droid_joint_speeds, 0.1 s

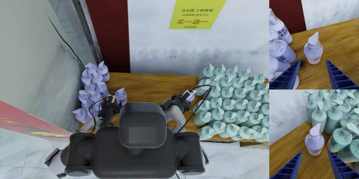R joints 1 -22 23 -127 31 91 -21, 341 -340 240, 56 -56 -62, -70 -71 0, 62. L joints 7 38 -36 -136 -9 56 54, 333 117 241, 74 -27 -61, -34 -94 0, 62. Camera -40 3 1474, 34 -1 -94, -1 -100 0

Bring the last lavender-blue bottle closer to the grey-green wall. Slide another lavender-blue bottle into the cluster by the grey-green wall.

[-0.12, -0.08, -0.19, 0.49, -0.20, -0.38, 0.11, 0.40, -0.32, -0.20, -0.01, 0.55, 0.07, -0.19, 0.01, 0.39]
